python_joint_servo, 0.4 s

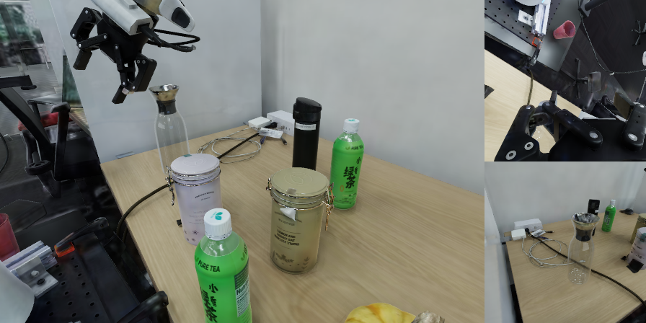R joints 2 -25 1 -150 30 96 -39, 263 137 310, -45 46 -77, -34 71 62, 88. Camera 126 -414 394, 58 68 -44, 74 -67 -5
arm.servo_j([0.032, -0.432, 0.016, -2.609, 0.520, 1.675, -0.683])
arm.gripper.move(0.088)

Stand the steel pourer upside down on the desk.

arm.servo_j([0.016, -0.113, -0.040, -2.419, 0.758, 1.472, -1.217])
